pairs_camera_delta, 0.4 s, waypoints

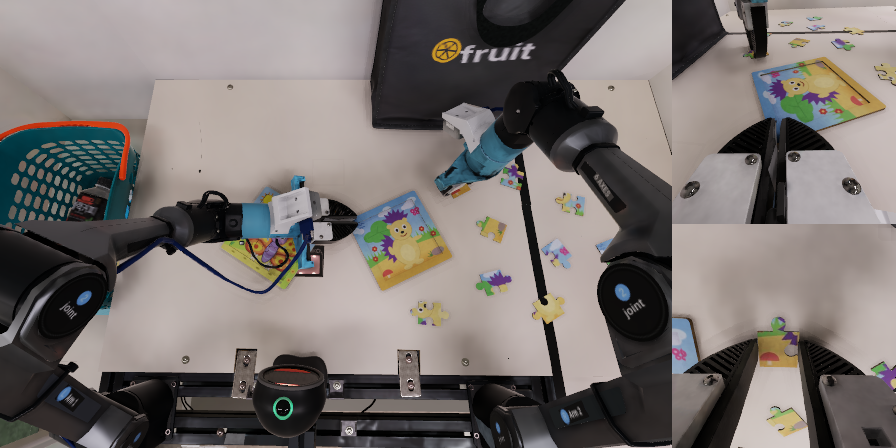R 240 -80 617, -3 25 97, 88 -46 15, 38. L 25 -5 589, 92 0 40, 11 96 -26, 4. Camera 585, -1 -28 -96

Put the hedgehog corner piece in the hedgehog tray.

R: position x=-35 y=+31 z=-37 rotation rx=+0.1 ry=-0.3 rz=+0.6 grip=-5 | L: position x=-12 y=+12 z=+25 rotation rx=-1.6 ry=-5.1 rz=+0.7 grip=-1
